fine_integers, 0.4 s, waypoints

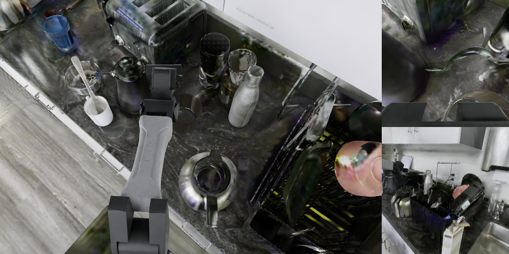R 424 313 72, 50 44 -74, 65 -76 -1, 6. Camera 152 5 782, 34 27 -90, 63 -78 1
42387,31283,7198,-25528,-9353,-9719,579

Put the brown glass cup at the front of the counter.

29098,32020,11316,-26253,-8192,-10600,0
